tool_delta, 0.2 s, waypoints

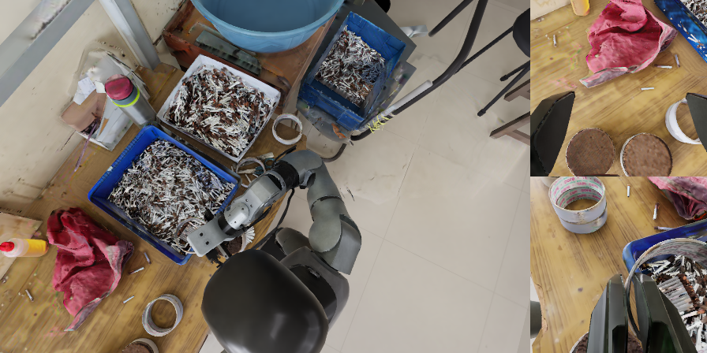R -144 678 8, -66 58 -48, -59 -2 80, 6. L -356 589 -221, -31 62 72, 90 -4 43, 82. Camera 794, 1 97 26, 100 -1 0

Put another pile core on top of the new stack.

R526469540515494488494 L500500500500500500501
